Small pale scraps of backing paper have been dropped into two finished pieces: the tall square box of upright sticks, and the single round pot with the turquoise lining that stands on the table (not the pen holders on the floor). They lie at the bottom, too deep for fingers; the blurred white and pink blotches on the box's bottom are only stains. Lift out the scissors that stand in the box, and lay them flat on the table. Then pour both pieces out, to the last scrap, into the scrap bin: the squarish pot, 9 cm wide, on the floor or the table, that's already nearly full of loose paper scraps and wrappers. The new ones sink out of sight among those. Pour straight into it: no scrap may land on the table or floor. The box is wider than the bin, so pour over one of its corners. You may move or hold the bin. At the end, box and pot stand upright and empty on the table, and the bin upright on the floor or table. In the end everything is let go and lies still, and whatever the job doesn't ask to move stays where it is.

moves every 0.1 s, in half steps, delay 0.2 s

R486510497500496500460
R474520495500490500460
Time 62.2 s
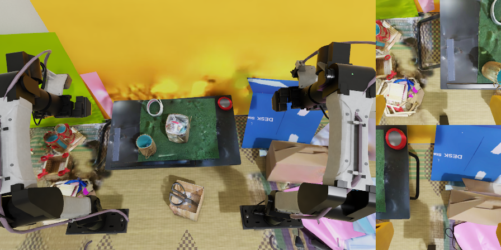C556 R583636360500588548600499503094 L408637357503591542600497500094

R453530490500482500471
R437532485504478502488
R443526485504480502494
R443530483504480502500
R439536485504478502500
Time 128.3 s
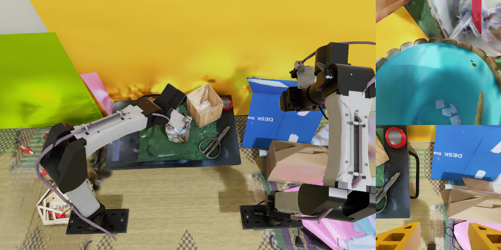C556 R582636359501588547600498502043 L477670383490569572446557439061

L496486500514498531500
L496486500514498531500
L494486498514498533500
L496486498514498533500
L496486498514498533500
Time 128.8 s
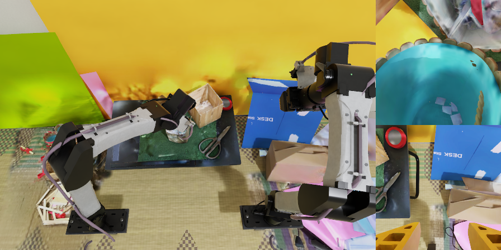C556 R582636359501588547600498502043 L479668383479559578434550444061

L496486498516498533500
L496484498516496531500
L496482500514496529500
L496482500513496523500
L494484500511498519500
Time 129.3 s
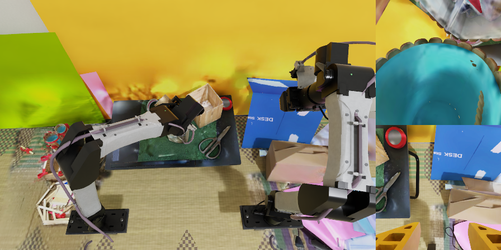C556 R582636359501588547600498502043 L480667382471549582426543448061

L492488500507498516500
L492494500505498510500
L494498500502498508500
L496500500502498506500
hold
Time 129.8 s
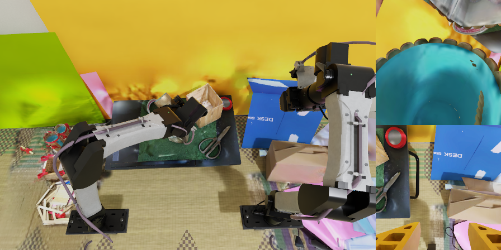C556 R582636359501588547600498502043 L480665382467543584423539450061

hold
L496500500
hold
hold
hold
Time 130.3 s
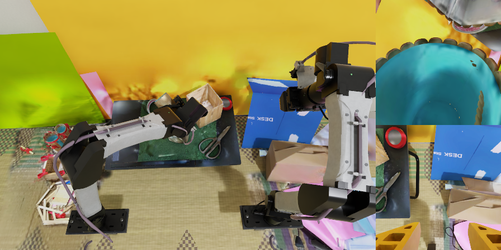C556 R582636359501588547600498502043 L480665382467543584422538450061

L494498498500498496500
L492494496497500490500
L486490493495500476500
L478484491492502464500
L471484485490502452500
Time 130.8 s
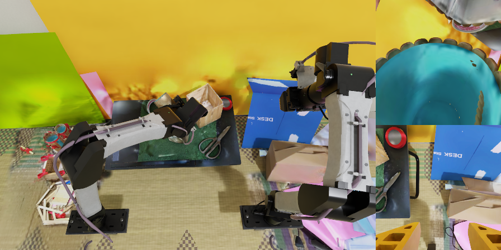C556 R582636359501588547600498502043 L480665382468544584423539450061

L465490486487502447500
L469508484483502443500
L475522481479502443500
L479530479477504443500
L483530479479504441500
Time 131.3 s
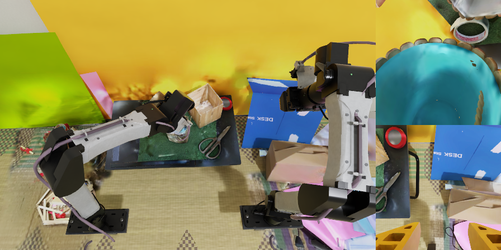C556 R582636359501588547600498502043 L474663381484557580438558446061

L483530477479504441500
L485528475477504441500
L487528473477504441500
L488526471477504441500
L490526466475504441500
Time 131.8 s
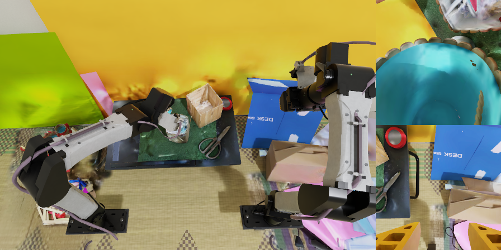C556 R582636359501588547600498502043 L470667380502567574457568440061

L490524464475504441500
L492524462475506439500
L494522462475506439500
L496522458473508439500
L498522456473508439500
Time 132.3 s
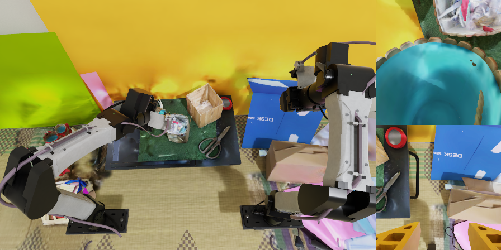C556 R582636359501588547600498502043 L465671377523571567481571432061

L499522452471508439500
L501522450471508439500
L505522448471510439500
L507520446471510439500
L511518443471512441500
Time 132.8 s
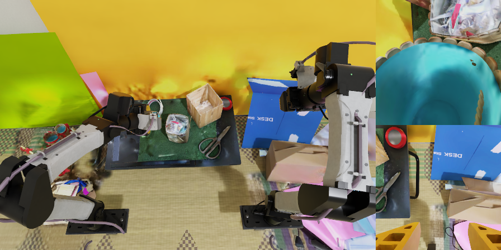C556 R582636359501588547600498502043 L462675373545568558503564423061

L513516441469512442500
L513516439469512440500
L511514439469512440500
L511516435467514440500
L511516435465516442500
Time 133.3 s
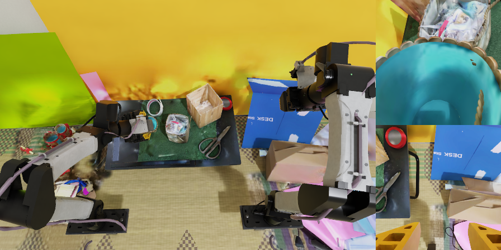C556 R582636359501588547600498502043 L461679368568556548522547415061

L508524431463516442500
L504530432461518442500
L503544434459518448500
L503552438461518452500
L505556448470516464500
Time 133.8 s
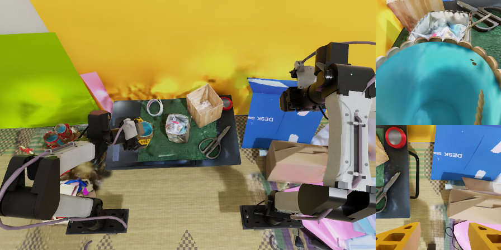C556 R582636359501588547600498502043 L459685363584539539529528409061

L506552454475512473500
L506542462479510483500
L504526466483508487500
L502520470487506489500
L503520472489506491500
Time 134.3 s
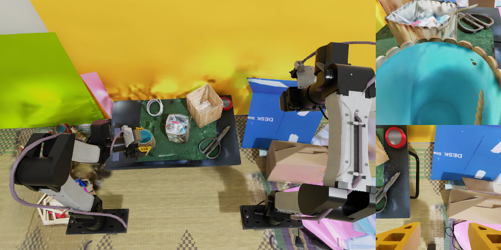C556 R582636359501588547600498502043 L460693361588534533529518406061

L503524472487506491500
L503522472489506491500
L502518470489506491500
L502518468488506493500
L502518470490508493500
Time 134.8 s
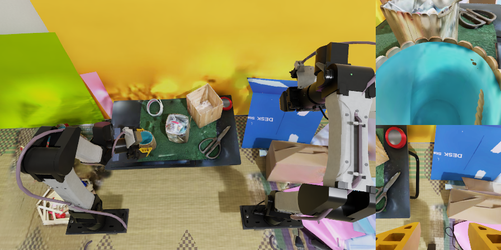C556 R582636359501588547600498502043 L460697361588533533529518406061

L503516472490506493500
L501516472490506493500
L499516472488504495500
L499516474488502497500
L497516474488502497500
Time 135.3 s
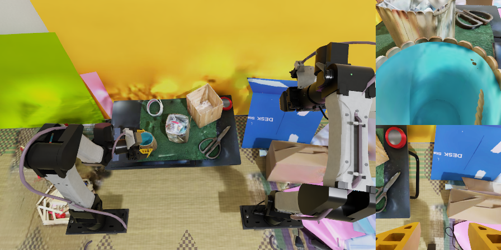C556 R582636359501588547600498502043 L461697361590531531527518405061

L497516474488502497500
L499516474488502497500
L499516474488502497500
L497516474488502497500
L497516474488502497500
L499516474488502497500
L497516474488502497500
L497516474488502497500
L499516474488502497500
L499516474488502497500
L497516474488502497500
L497516474488502497500
L497516474488502497500
L497516474488502497500
L499516474488502497500
L499516474488502497500
L497516474488502497500
L497516474488502497500
L499516474488502497500
L499516474488502497500
L497516474488502497500
L499512484488502497534
L502508492488502497534
L493500490492502496519
L484490491496502496500
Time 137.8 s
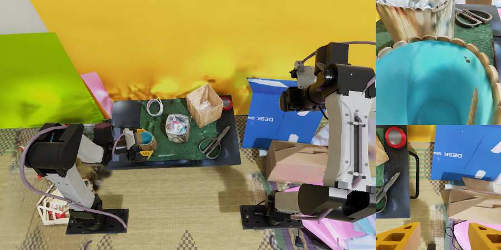C556 R582636359501588547600498502043 L460699361589533531527514405093

L471482481498504496500
L459466480506504494500
L457452482516506493500
L459450480518510491500
L463446480520510491500
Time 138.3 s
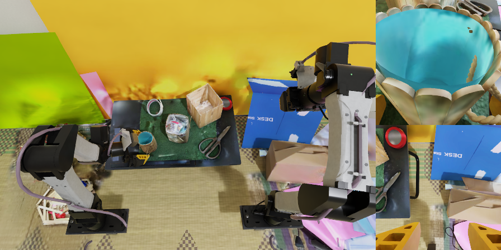C556 R582636359501588547600498502043 L454700358588537531531505405094

L465440482524510491500
L471428485528510491500
L476420491528508493500
L484400497528508493500
L492386500528506493500
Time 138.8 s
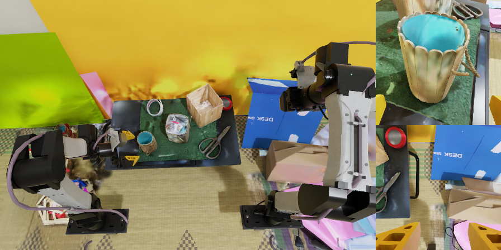C556 R582636359501588547600498502043 L446694354588537528530502404094

L498384504526506493500
L502390502520504491500
L502410500515504489500
L504426498511502489500
L504448496509502489500
